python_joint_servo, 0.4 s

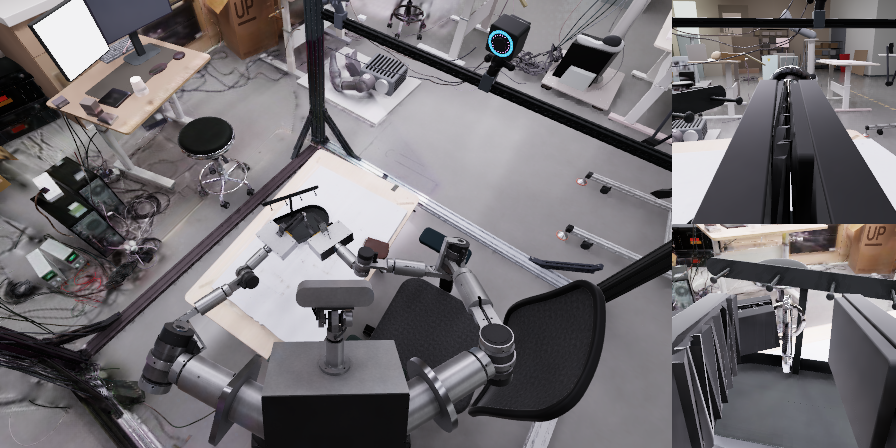R joints 12 67 21 -87 -7 51 71, 560 72 238, 79 58 -23, 59 -80 1, 36. L joints 22 65 -54 -76 -60 -14 27, 598 123 204, 71 -69 13, -69 -72 -1, 2. Camera -152 10 1348, 53 -2 -84, -2 -100 1
right.servo_j([0.205, 1.174, 0.358, -1.524, -0.129, 0.886, 1.240])
right.gripper.move(0.036)
left.servo_j([0.383, 1.134, -0.937, -1.320, -1.047, -0.250, 0.467])
left.gripper.move(0.002)

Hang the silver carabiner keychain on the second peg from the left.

right.servo_j([0.142, 1.406, 0.400, -1.372, -0.330, 1.082, 1.299])
right.gripper.move(0.057)
left.servo_j([0.373, 1.266, -1.365, -1.480, -0.806, 0.493, 0.444])
left.gripper.move(0.000)
